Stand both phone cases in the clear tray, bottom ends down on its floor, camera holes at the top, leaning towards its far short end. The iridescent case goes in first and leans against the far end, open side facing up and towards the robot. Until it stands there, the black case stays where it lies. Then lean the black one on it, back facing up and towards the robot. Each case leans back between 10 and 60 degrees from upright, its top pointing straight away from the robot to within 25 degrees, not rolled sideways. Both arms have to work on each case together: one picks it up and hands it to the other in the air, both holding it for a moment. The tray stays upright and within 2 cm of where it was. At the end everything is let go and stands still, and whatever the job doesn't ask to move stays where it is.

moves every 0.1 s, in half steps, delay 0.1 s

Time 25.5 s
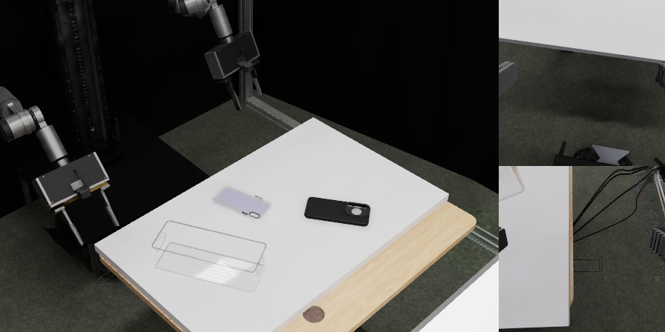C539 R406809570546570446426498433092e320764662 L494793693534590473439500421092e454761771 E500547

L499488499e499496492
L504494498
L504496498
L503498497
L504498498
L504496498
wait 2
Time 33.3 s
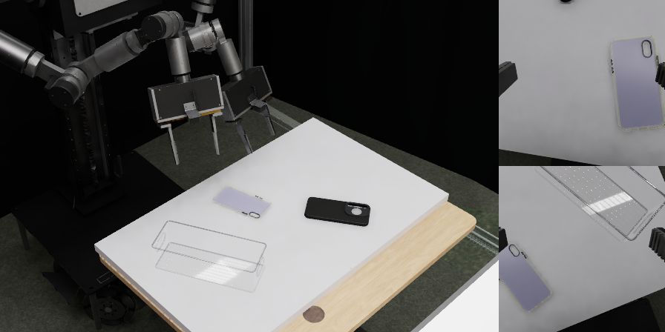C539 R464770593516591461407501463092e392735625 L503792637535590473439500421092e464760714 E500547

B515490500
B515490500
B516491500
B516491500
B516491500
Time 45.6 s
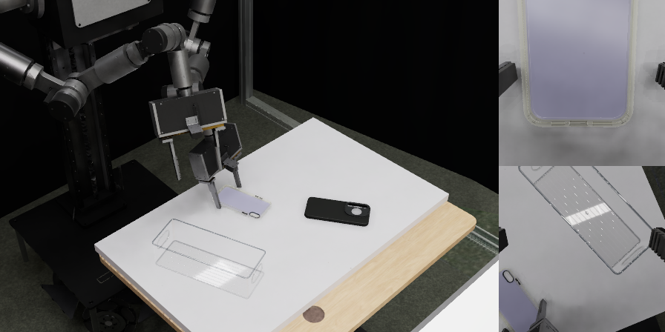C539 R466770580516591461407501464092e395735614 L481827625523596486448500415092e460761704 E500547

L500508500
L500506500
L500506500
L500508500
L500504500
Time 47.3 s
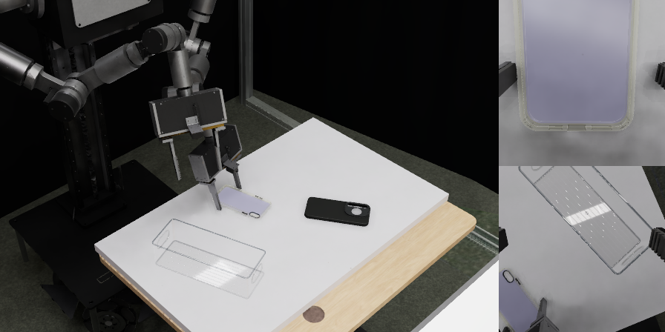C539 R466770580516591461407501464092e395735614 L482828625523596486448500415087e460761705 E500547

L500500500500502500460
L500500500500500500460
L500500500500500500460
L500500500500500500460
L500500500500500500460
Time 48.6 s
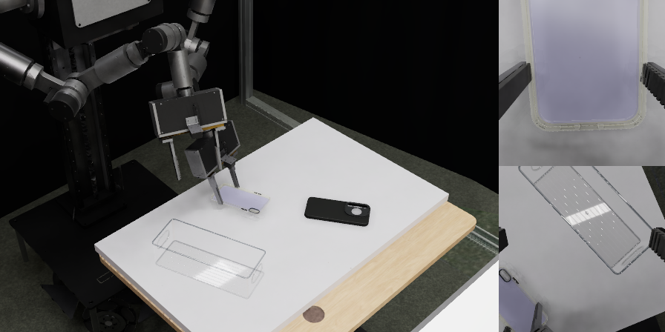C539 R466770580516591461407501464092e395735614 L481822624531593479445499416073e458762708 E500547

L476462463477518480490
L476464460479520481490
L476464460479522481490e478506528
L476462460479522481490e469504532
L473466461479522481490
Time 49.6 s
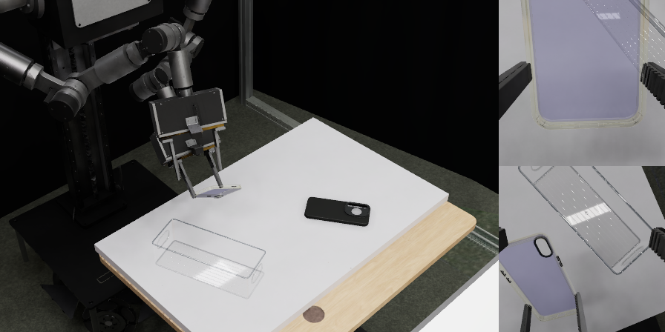C539 R466770580516591461407501464092e394735614 L467802601539559430415494448073e454766723 E500547

L475464462480522483490e495502517
L476464460479520481490e484500518
L478470467481518486490
L481474473485516487490
L490486484492508493490e490500505
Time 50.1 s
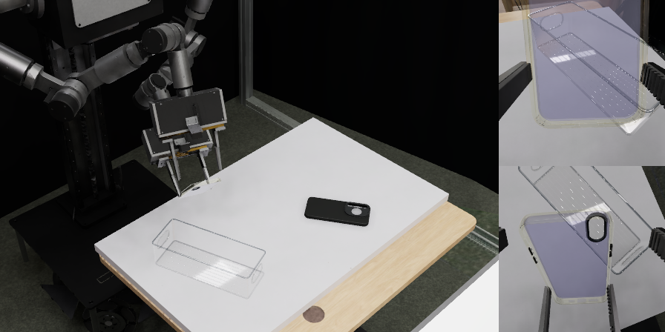C539 R466770580516591461407501464092e394735614 L462794592533542416407499463072e454766725 E500547

L500496494e479498506
hold
hold
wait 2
L502492504500502497490
L502484507501504496490
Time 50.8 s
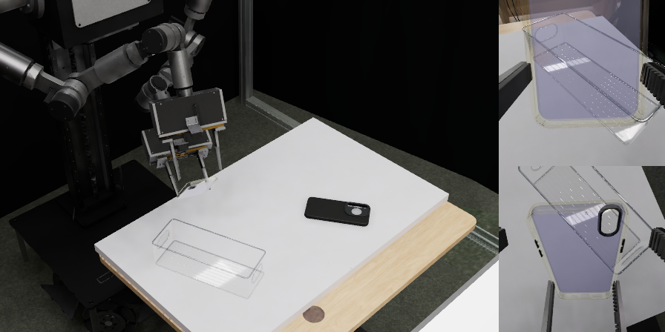C539 R466770580516591461407501464092e394735614 L462792591532540414406501465072e452766727 E500547

L499476510501504496490e466494518
L497470513e450492520
L495476512
L495482509
L499492504e476494506
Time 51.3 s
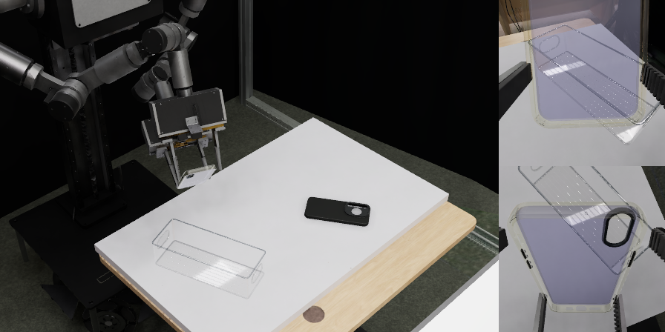C539 R466770580516591461407501464092e394735614 L461786594531540414406502467072e447765729 E500547

Le479494506
hold
hold
hold
R500500500500500500460
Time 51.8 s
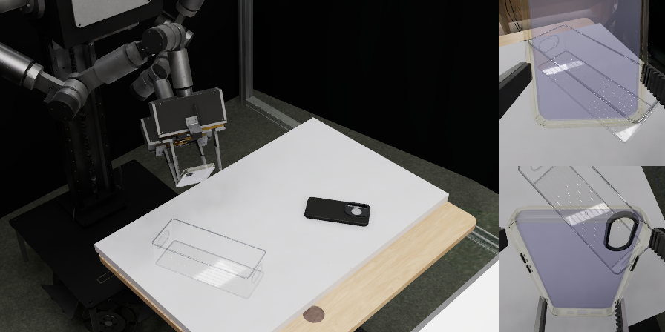C539 R466770580516591461407501464087e394735614 L461786594531541414406502467072e445765730 E500547

R500500500500500500460
R500500500500500500460
R500500500500500500460
R500500500500500500460
R500500500500500500460
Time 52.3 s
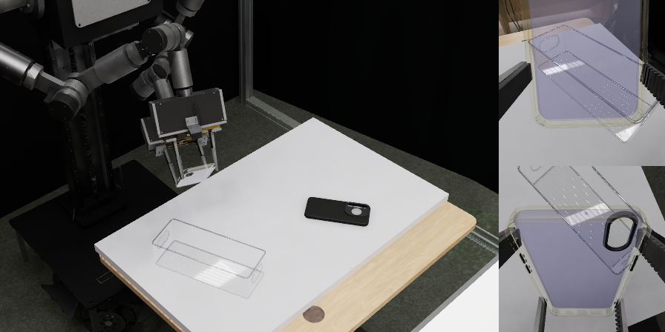C539 R466770580516591461407501464074e394735614 L461786594531541414406502467072e445765730 E500547

hold
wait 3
L500500500501500498521
L499500502501500498521
L500500500500500500517
hold
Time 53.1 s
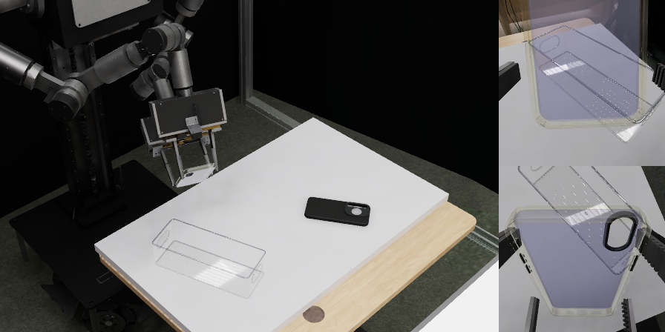C539 R466770580516591461407501464074e394735614 L461786594531541414406503467092e445764730 E500547

hold
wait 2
L493488517
L487474533
L482468545
L481466552e444480552
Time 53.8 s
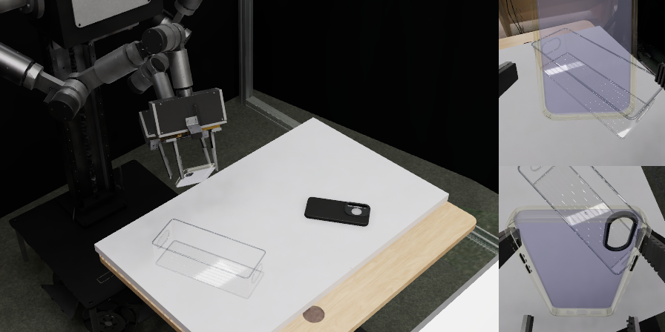C539 R466770580516591461407501464074e394735614 L458780601532540414406503467092e441764735 E500547

L488482532e450482536
L496498510
hold
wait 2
R507502495500498500490e501498496
R520508483497490497490e498504487
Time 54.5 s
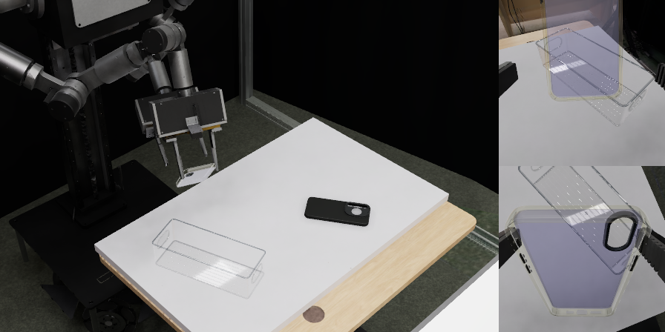C539 R467771580516591461407501464074e394735613 L457779604531541414406502467092e436762740 E500547

R538514469495478493490e490512478
R553522458492470491490e484518470
R565524451488466487490e479522463
R570524445486462482490e473526455
R570522442485460481490e469528451
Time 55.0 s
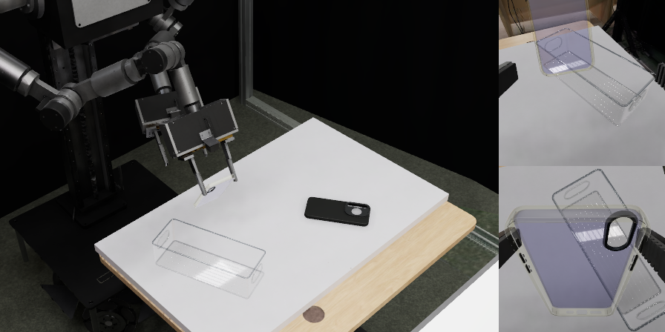C539 R483774569538584460422506438074e390739605 L457779604531541414406502467092e436762740 E500547

R564520439482460481490e466526451
R557512441482462481490e464524453
R547508443480468480490e462522456
R539500447480474480490e462520458
R527498449483478483490e465518464
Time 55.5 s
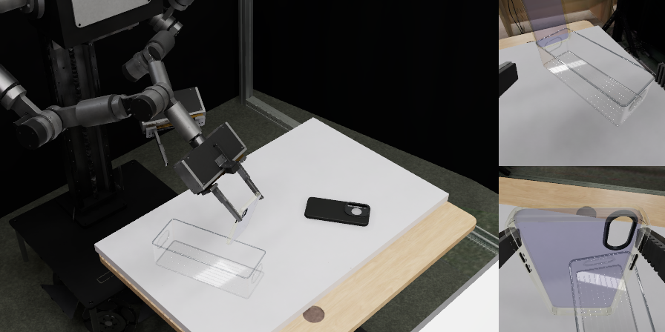C539 R498776553566565464449504414074e381745593 L457779604531541414406502467092e436762740 E500547

R517494456485484484490e470514471
R509496465488490489490e474510478
R503498479491494495490e488504487
R502498491e494502495
hold
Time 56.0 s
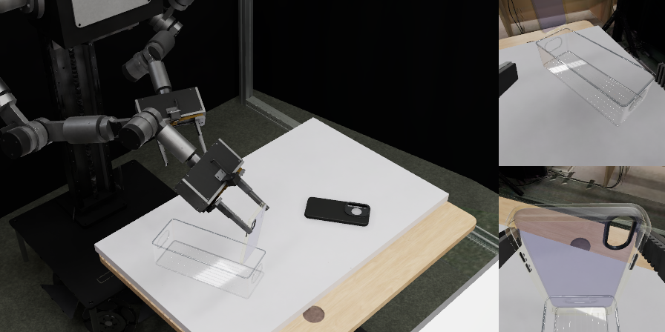C539 R500776546573558464455500411074e376748588 L457779604531541414406502467092e436762740 E500547

hold
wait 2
R502524501e497504503
R504578501e492510512
R500618503e490514518
R495598506e492512515
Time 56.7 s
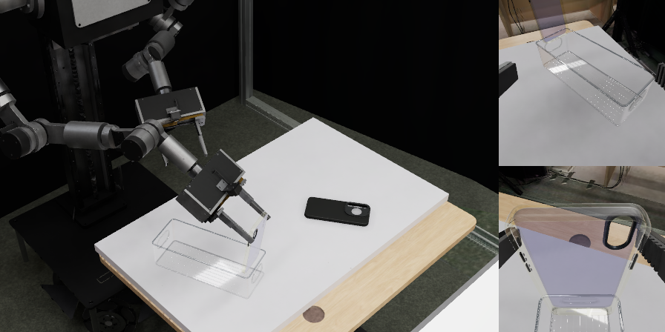C539 R500793546573558463455500411074e375749590 L457779604531541414406502467092e436762740 E500547

R496542505e496506507
R502508501
hold
hold
hold
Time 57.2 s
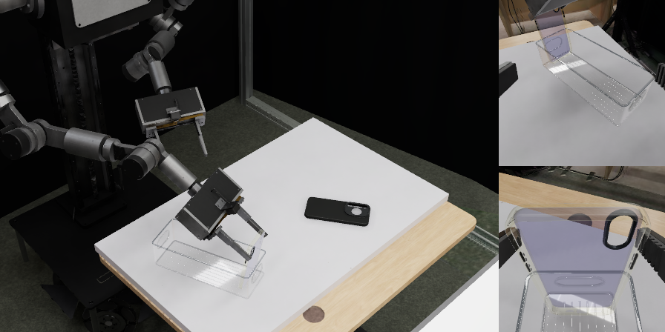C539 R500797547573558463455500411074e374750591 L457779604531541414406502467092e436762740 E500547

hold
R503502500
R506504500503500500490
R506502500
R503502500
R502504501
R500504500
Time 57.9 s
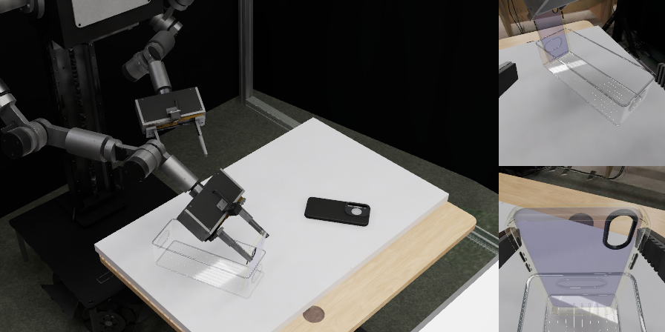C539 R500797547573559464455501411074e374750591 L457779604531541414406502467092e436762740 E500547

R500504500
R500504500
R500504500
R502504501
R500504500
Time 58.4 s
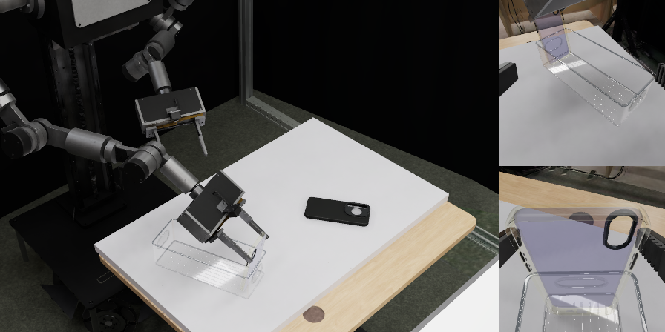C539 R500798547573559464455501411074e375750591 L457779604531541414406502467092e437762740 E500547

R500504500
R500504500
R500504500
R500500500
R500500500
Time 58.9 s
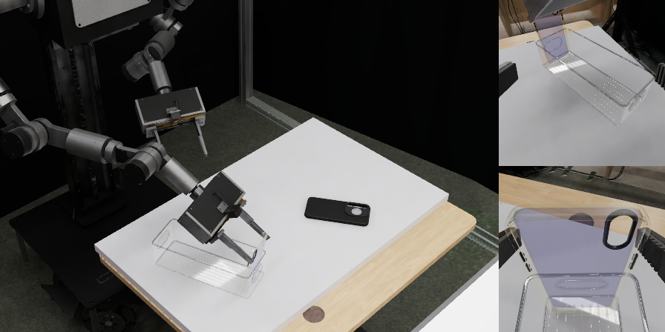C539 R501798547573558464455501411074e375749591 L457779604531541414406502467092e437762740 E500547

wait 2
R504500498
R507498495
R507498495
R507500498
R504500498
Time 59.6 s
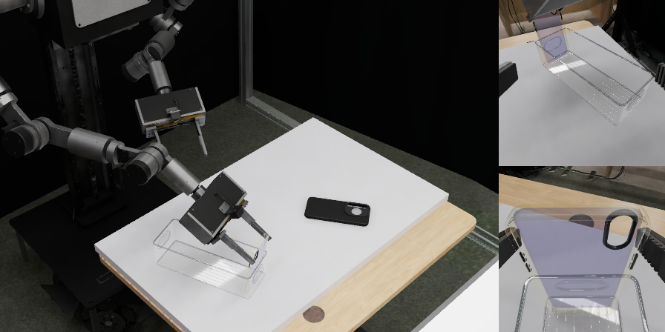C539 R502798546573558464455502411074e376749590 L457779604531541414406502467092e437762740 E500547

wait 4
R500498500
hold
R503500500
hold
hold
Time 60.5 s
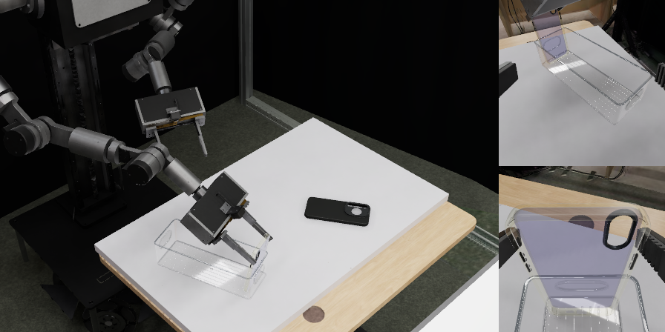C539 R502798546573558464455501411074e377748590 L457779604531541414406502467092e437762740 E500547

hold
hold
R501498498500500500519
R500498500500500500519
R500500500500500500515
hold
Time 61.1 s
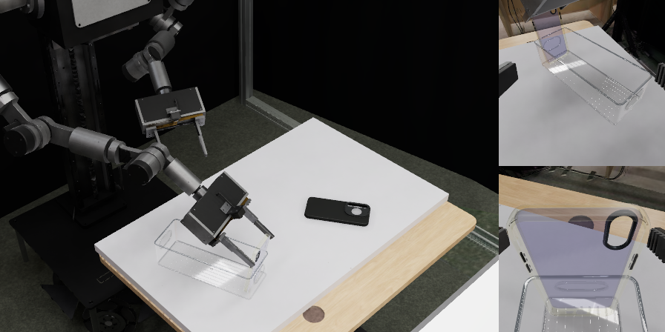C539 R502798546573559464455501411092e377748590 L457779604531541414406502467092e437762739 E500547

hold
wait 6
L505508497e504502495
L526532491507496501500e517506483
L554562487514490502500e533512462
L587586483519484503500e548514449
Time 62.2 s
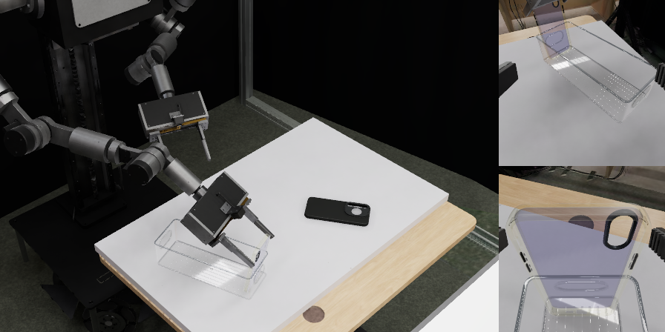C539 R502798546573559464455501411092e377748590 L463786603534545417407504464092e441763735 E500547

L619602483523478504500e561514434
L648606486527470508500e573510420
L671602496528464511500e581500411
L685590508526458515500e585490407
L686574522525450520500e589478402
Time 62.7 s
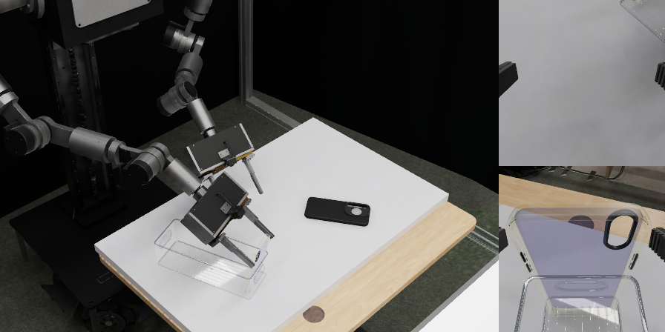C539 R503798546573559464455501411092e377748590 L507817603550570449423508436092e461762713 E500547

L673554530523446525500e589466399
L651534534519446530500e585454404
L616516535515448532500e575446414
L581500529511452533500e567440421
L552488522508456534500e559438430
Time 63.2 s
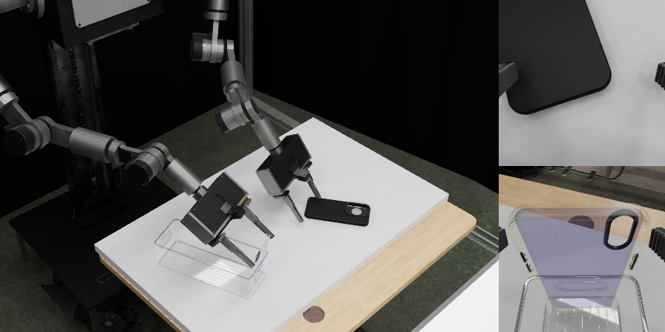C539 R503798546573559464455501411092e377748590 L538824612545588483457504410092e479753692 E500547

L525482514505464534500e549440442
L509478505503472530500e538448454
L500480500501478520500e528460468
L497486497501488511500e515478483
L498496499500496506500e505490494
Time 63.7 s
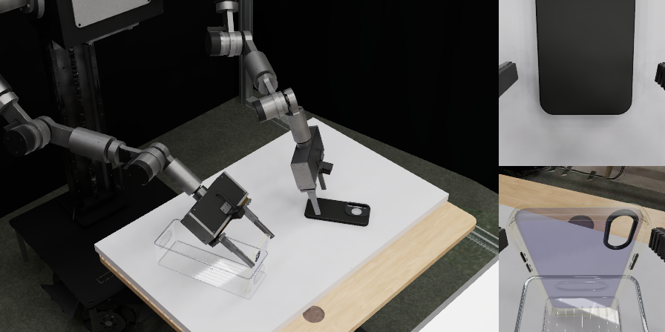C539 R503798546573559464455501411092e377748590 L541820614527596495479500402092e489741681 E500547

hold
hold
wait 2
L498504499
L497510497500502500500
L498512499
